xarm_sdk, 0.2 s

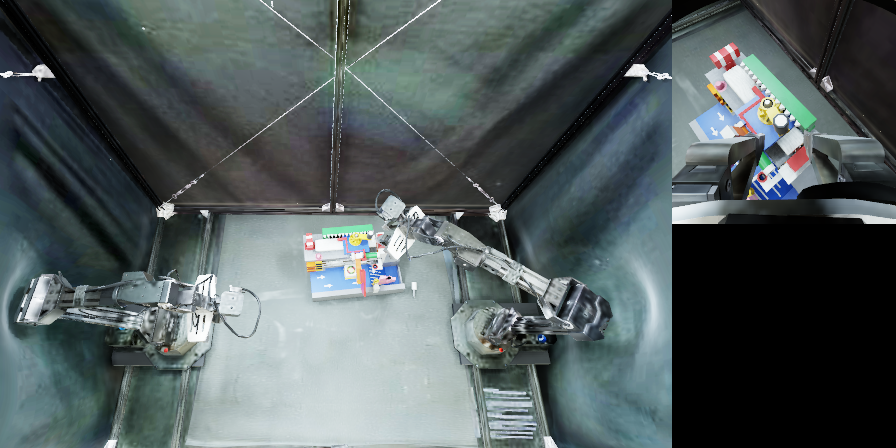R 231 -129 260, 36 54 -76, 83 -56 -1, 33. L 3 283 254, 0 -30 -95, 100 -1 0, 0. Camera -204 28 1219, 43 -3 -90, -1 -100 3
right.set_servo_cartesian([230.6, -128.5, 260.0, -179.1, -40.3, 55.0])
right.set_gripper_position(457)
left.set_servo_cartesian([2.6, 283.1, 253.6, -180.0, 17.4, 89.6])
left.set_gripper_position(0)

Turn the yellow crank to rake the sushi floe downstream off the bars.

right.set_servo_cartesian([232.5, -122.7, 251.3, -179.1, -39.9, 54.9])
right.set_gripper_position(472)
